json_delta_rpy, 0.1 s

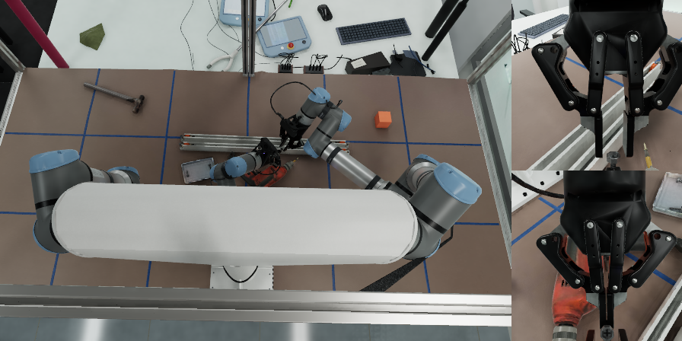R 502 -174 139, -33 40 -86, 77 63 0, 23. L 483 -150 119, 50 -61 -62, -77 -64 0, 4. Camera -187 -30 1598, 36 -1 -93, 1 -100 2

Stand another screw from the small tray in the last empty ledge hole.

{"right": {"position": {"x": -0.7, "y": 0.4, "z": -0.8}}, "left": {"grip": 0.01}}
